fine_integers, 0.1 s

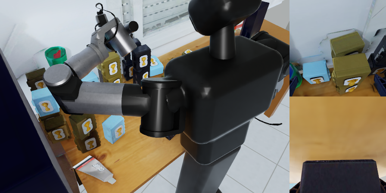R 199 -44 32, -18 63 -75, -96 -27 1, 90. L 513 173 362, 81 -7 -58, -9 -100 0, 102. Camera -360 473 992, 59 -35 -73, -50 -86 0
19870,-4424,3156,-20697,15802,7783,9031,51335,17282,36197,27512,-1180,14246,10231

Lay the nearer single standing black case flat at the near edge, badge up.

19865,-4430,3067,-20691,15838,7755,5436,51338,17272,36215,27506,-1157,14263,10340
